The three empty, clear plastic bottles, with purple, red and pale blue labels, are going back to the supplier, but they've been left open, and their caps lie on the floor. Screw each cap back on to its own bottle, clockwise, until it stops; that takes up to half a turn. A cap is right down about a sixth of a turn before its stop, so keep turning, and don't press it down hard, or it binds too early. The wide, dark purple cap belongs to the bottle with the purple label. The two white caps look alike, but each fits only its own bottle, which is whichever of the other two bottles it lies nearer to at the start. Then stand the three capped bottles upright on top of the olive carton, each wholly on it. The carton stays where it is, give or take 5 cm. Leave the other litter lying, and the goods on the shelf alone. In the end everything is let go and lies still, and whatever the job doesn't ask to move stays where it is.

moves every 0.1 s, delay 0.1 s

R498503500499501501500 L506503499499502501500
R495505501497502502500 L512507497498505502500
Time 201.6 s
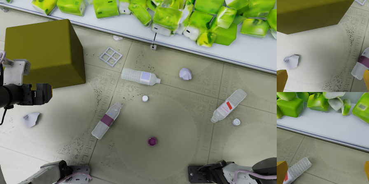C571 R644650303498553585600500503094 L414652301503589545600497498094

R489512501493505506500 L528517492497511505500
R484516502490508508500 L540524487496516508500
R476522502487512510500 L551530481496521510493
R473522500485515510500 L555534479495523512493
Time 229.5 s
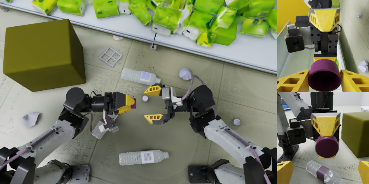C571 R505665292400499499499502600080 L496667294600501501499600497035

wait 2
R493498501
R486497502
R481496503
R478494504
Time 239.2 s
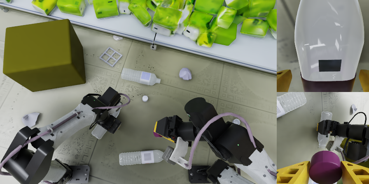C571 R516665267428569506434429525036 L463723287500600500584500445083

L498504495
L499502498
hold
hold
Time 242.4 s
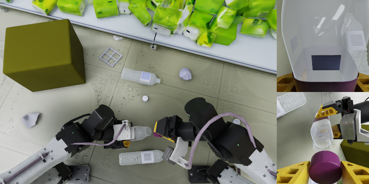C571 R516665267428569506434429525036 L490696268568574500505496400046

L502492497502504497490
L502492497502503497490
L501493498502503497490
L501494498502502498490
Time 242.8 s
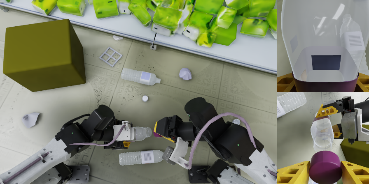C571 R516665267428569506434429525036 L490694267569572500502497400046

L501497499
hold
hold
hold
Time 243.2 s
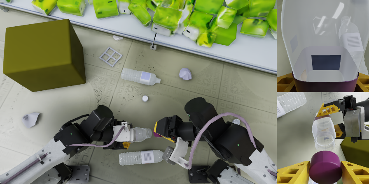C571 R516665267428569506434429525036 L491694267570572499501498400046

R495504499
R490508498
R489510500500499500490
R493514501
R498517502499501496490
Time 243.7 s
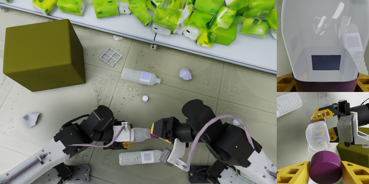C571 R513664266426567505435427522036 L491694267570572499501498400046

R500516502499502496490
R501514503499502497490
R501514503499502497490
R501513502499501497490
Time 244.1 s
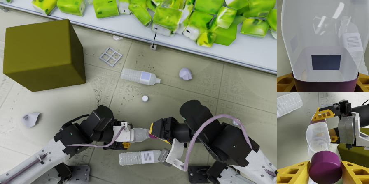C571 R512665266427568506435428523036 L491694267570572499501498400046

R501513502499501497490
R501510502
R500506501
R500503501
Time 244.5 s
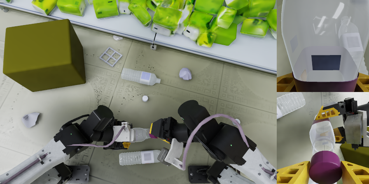C571 R513668267428570506433429524036 L491694267570572499501498400046

hold
hold
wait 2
R498503500499499500490
R497505500498499499490
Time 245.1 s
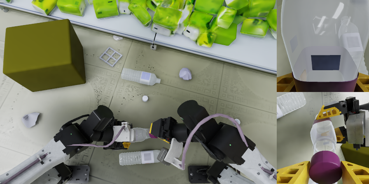C571 R513668267428570506433430524036 L491694267570572499501498400046

R496507499
R495505498498498499490
R495504498
R495503499498498499490
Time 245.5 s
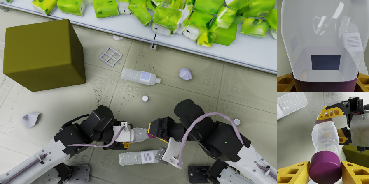C571 R511671267430571504432431525036 L491694267570572499501498400046

R495502499
R495502498
R494502498499498500490 L501499499
R495504499 L501499499
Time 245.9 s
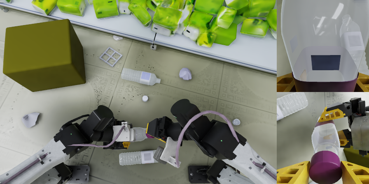C571 R510672267430571502431432524036 L490694267569573500502499400046

R493506498497498499490 L501499499
R493508498497497498490
R495506498498498499490
R497503498 L502498500
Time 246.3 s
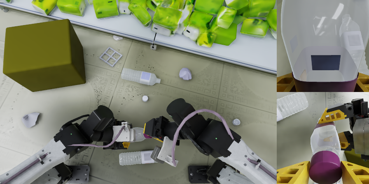C571 R508674267431572500430433524036 L490694267568573500502498400046

R497502498 L502497500
R497502498 L502497499
R497502498 L502497499
R497502498 L502498499
R497502498 L502498499
R497502498 L502498499
R497502498 L502498499
R497502498 L502498499
R498502498 L502498499
R498502498 L502498499
R498502498 L502498499
R497502498482515500504 L502498499
R495502498466532500500 L502498499
R495502498452546500500 L501498499
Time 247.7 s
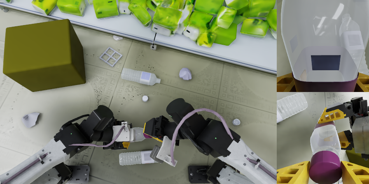C571 R508673267431572500434436538036 L490694267568573500502498400046

R495503498445553500500 L501498499
R495502498442556501500 L501498500
R496501498441558501500 L501498500
R496502497439558500500 L501498500
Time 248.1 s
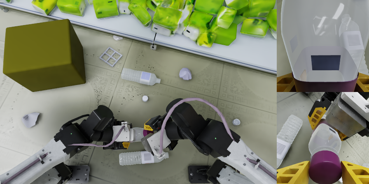C571 R507673267430571501471470591036 L490694267569572500502498400046

R497503497439558500500
R498502497439558500500
R499501498439559500500
R499501498439559500500
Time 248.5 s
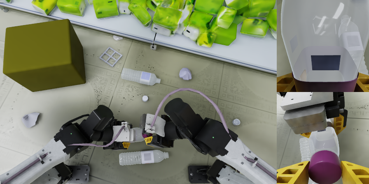C571 R506673268429571501526525593036 L490694267569572499501497400046

R499501498439559500500
R499501498439560500500
R499502498438561500500
R500502499437562499490 L500500502
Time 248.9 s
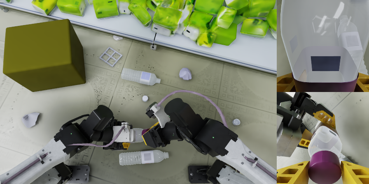C571 R505672268429571501565565540036 L490694266570572498499498400046

R500502499437562499504 L500500502
R500502500435565499490 L500500506502497501490
R501502501429570499493 L499499510505496502490
R500502501441558500493 L499500512507497502490
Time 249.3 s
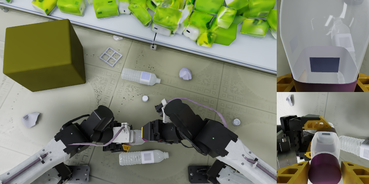C571 R506673269430572503570569480037 L491694264571570492499490400046

R500502500454545500493 L498500513508497502490
R499501499467531501490 L498500513508497503490
R499501498476521501490 L498501513508496503490
R498500498482514501490 L497501513508496503490
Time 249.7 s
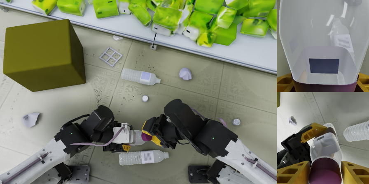C571 R507674269432573504558558443037 L491694263571570492498491400046

R498499498485510502490 L497501513508496503490
R497499497488508502504 L497501512507496503490
R497498497489506502500 L497501512507496503490
R497498496489506502500 L497501512507496503490
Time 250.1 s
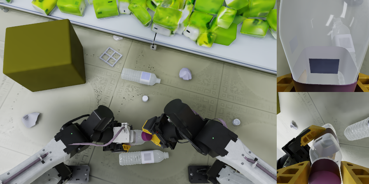C571 R507674270433574505556555438036 L491694264571570493498492400046

R496498496490505503500 L497501511506496503490
R496498496491504503500 L498500511506496503490
R496498496491503503500 L498500510506496503490
R496498496492503503500 L498500510506496503490
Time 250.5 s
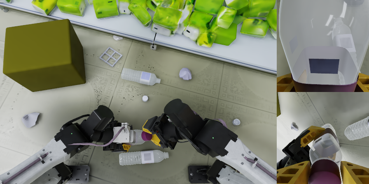C571 R507674270433574505555554436036 L491694264571570493498492400046

R496498496492503503500 L497500510506496503490
R496498495492503503500 L497500510506496503490
R496498496492503503500 L497500510506496503490
R496498496492503503500 L498500510506496503490
R496498496492503503500 L497500510506496503490
R496498496492503503500 L497500510506496503490
R496498496492502503537 L497500510506496503490
R496498496492502503537 L498500510506496503490
R498498496494501502520 L494505507503496505490
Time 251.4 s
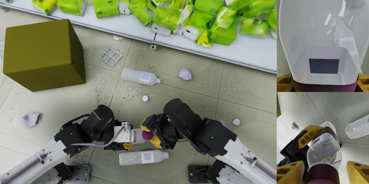C571 R506675269432573502552550431072 L493691266574568497498497400046

R501496498 L492512504501496507490
R502497500 L492512503500497506490
R502497501 L494509502499498504490
R504493503503500500500 L496507500499499503490
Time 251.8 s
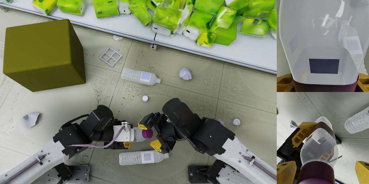C571 R505674268431572499552549429072 L491692267571570500501499400046

R507489504504501501500 L497506499
R515476507505501502500 L498505499
R523464511506502503500 L499504499
R525455514509500503500 L499503506499497500490
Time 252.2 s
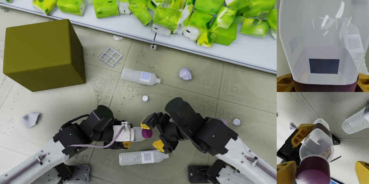C571 R510672269433574500550546427072 L491693267570571500501499400046

R524453514511497503500 L498501512499494500490
R516466517514492500500 L495496532500486499490
R508480521516488497500 L493491550501478497490
R498498527517483492500 L488481569505472496490
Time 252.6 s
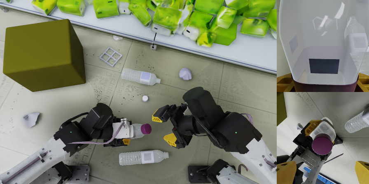C571 R517661274432574505552552432072 L489694274569572507512499401046

R493511532518481488500 L485472578508470495490
R491518536519480486500 L479464581513471494490
R493521537519480484500 L474461580515473495490
R494523537518478484495 L469457576516474495490
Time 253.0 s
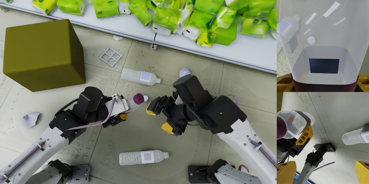C571 R513668283441581502569552449072 L483686299566566536541509409046

R495525537517478483495 L467453574517475494490
R496527535517476483500 L464449571517474491490
R496528534516475484500 L462447568516473488490
R497528532516474484500 L460446565513472484490
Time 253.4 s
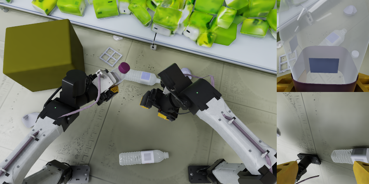C571 R510678293454589500585544471067 L473671323557550565564521426046

R498528529515474484500 L458445562511471481490
R499528527513473485500 L455445560510472478490
R499527526512473485500 L452445558509472477490
R499528526511473485500 L446448555509474479490
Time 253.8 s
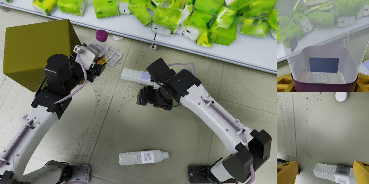C571 R508688301466594498594534496067 L460655343544530585585515450046

R499529525510472485500 L441450552509475481490
R499529524509472486500 L434457548510475485490
R499530524509472486500 L430461545510475488490
R500529523508472487500 L424472538509475492490
